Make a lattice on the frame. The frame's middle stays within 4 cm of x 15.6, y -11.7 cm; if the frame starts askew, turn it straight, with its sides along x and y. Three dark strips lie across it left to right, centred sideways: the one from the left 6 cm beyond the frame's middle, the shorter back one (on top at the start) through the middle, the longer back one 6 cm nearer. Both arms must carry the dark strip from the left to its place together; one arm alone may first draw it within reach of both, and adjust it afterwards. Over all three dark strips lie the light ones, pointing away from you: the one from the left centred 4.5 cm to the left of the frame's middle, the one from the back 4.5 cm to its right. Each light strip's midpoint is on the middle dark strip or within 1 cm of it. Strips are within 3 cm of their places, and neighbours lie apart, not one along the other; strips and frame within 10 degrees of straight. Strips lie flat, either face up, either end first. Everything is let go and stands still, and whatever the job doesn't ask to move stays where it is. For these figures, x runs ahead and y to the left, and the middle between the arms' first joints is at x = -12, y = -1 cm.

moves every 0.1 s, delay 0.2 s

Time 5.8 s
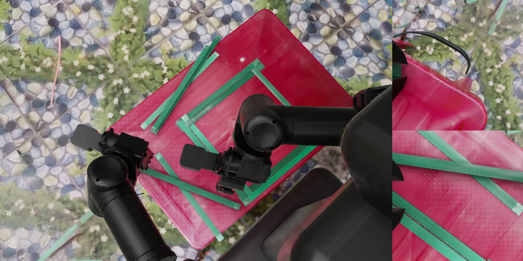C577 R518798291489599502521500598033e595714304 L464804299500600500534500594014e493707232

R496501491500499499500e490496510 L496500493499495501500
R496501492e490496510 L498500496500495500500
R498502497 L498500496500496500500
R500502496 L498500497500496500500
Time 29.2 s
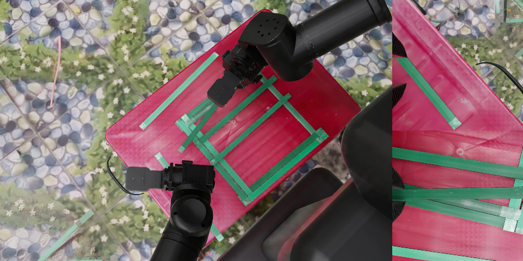C577 R530797351495600505422492562014e601688354 L494794285494600504507497600031e480699207

R527502474499504500500 L498499501
R527502474499504500500 L498499501
R527503474499505500500
R527504475499505500500e523512488
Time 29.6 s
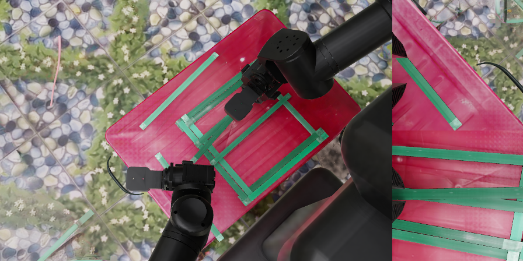C577 R541797341495600505427493567014e609691352 L495794285494600504507497600031e479698207

R527505475499504500500
R528506474499504500500
R526507475500504500500
R526509476500504500500
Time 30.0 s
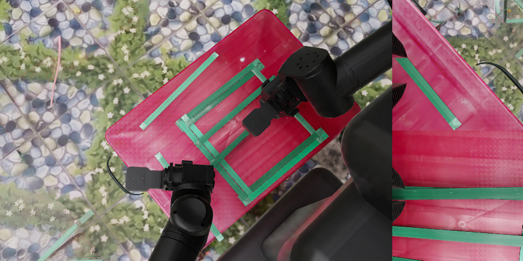C577 R552799332495600505431492572014e618695347 L494794285494600504507497600031e479698207

R520510481
R516510487
R508508493
R505507496
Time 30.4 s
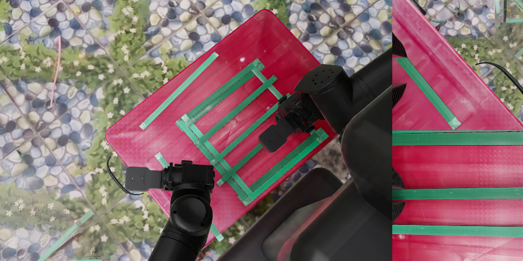C577 R560803325495600506434492574014e623698343 L494794285494600504507497600031e479698207

R501503499500501500515
R499500499500501500515 Le496497504
R499497499500500500512 Le496497504
R499494498499500500505
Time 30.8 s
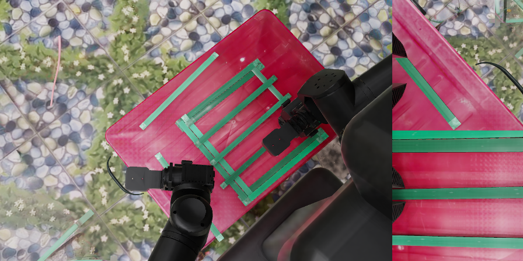C577 R561805324495600506434492575024e624699342 L494794285494600504506497600031e478698207

R494489503
R489486509
R478488516500498500500
R474491520
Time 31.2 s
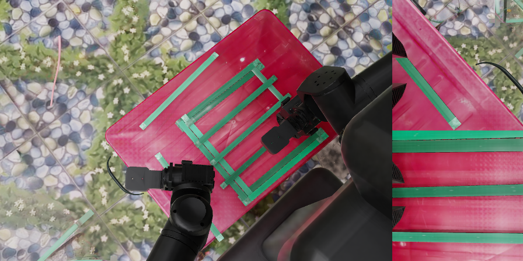C577 R559801326495600505435493575028e622697344 L494794285494600504507497600031e478697208

R470494523500498500500
R471496523
R471498523500498500500 L504503497499505500500
R471499523 L507505493499510500500
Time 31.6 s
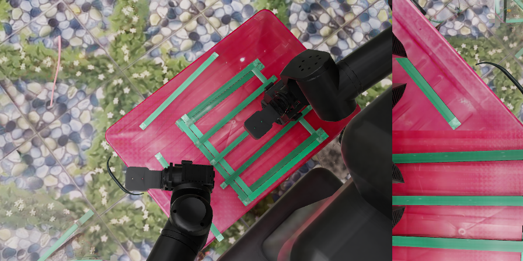C577 R548798334496600504433494574028e615695348 L494794285494600504507497600031e477697208

R472499524500498499500 L506506492499514500500
R472500523 L504506492498517499500
R471500524501498500500e478499499 L503505494498518499500
R472501523 L502504494499518500500
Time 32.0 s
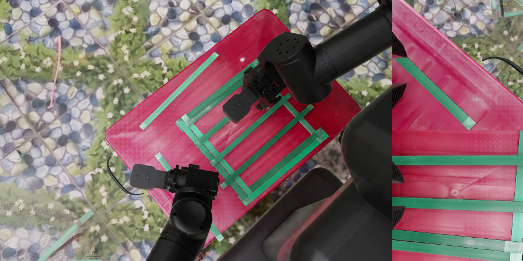C577 R537798343496600503431495572028e606693350 L498796282496600504526498597031e476696208

R471501523500499500500 L502504494499518500500
R470501524 L502504494498518499500
R471501525500499499500 L501504495498518500500
R473502524 L501504496499517500500
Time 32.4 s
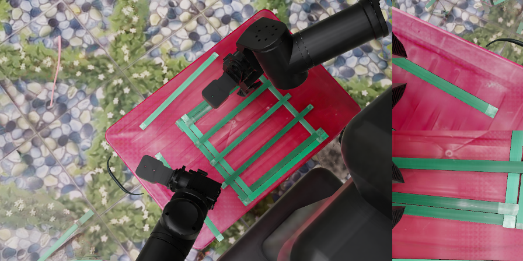C577 R525799352496600503429495570028e596692349 L500797280498600503550498587031e473693209

R483501516 L501503497499510500500
R487502512500499500500 L500503497499508500500
R485503511 L502503497499510500500
R484501513 L502503497499510500500
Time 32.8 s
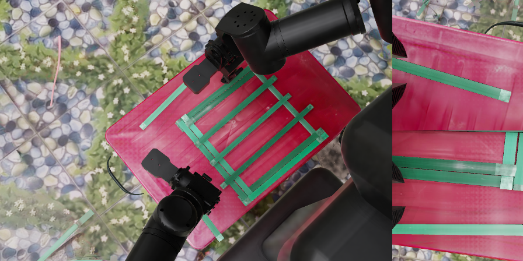C577 R517799359497600502428496569028e587691347 L500798278499600502565499576031e471691212

R489501510 L502502498499507500500
R491501508 L502503497499506500500
R492502506 L502503497500506500500
R492501505 L502503497500505500500
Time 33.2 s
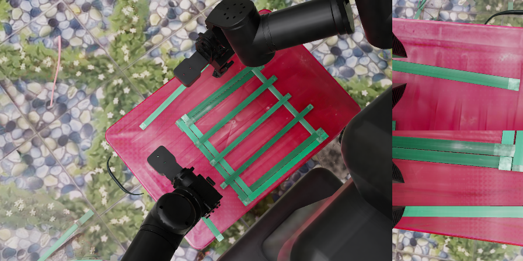C577 R512800364497600502428496569028e582690345 L501799277500600501573500568031e470691213

R494501504 L502503497499504500500
R494500504 L501503497499503500500
R494500503 L502502498500503500500
R493500503 L501502498500504500500
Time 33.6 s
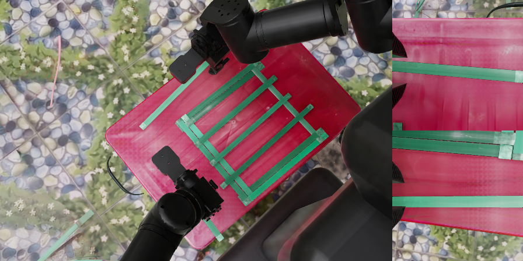C577 R510801365497600502428496569028e578690343 L502800276500600500577500564031e470691214

R495500502 L501502498500503500500
R497500501
hold
R498499499
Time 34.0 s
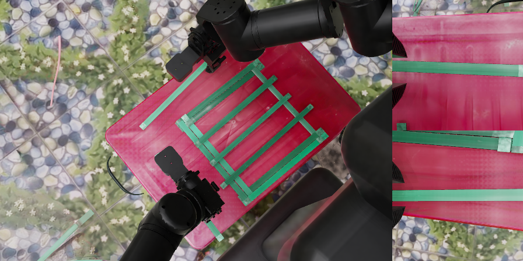C577 R509801367497600502428496569028e576689342 L503801276500600501579500561031e470691214

R498499499
R498499499
R498499499
R498499499
R498499499
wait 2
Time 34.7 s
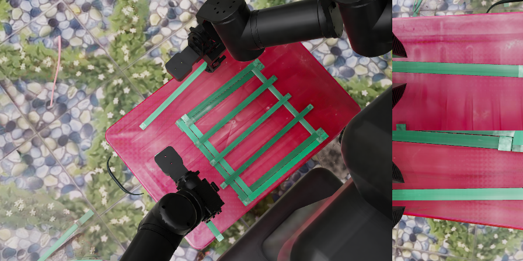C577 R508801367497600502428496569028e575689341 L503801276500600501579500561031e470691214

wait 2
R499506500 L499505499
R499511500 L497510497499501500500
R501512499 L497511497
R503510500 L498509499500501500500
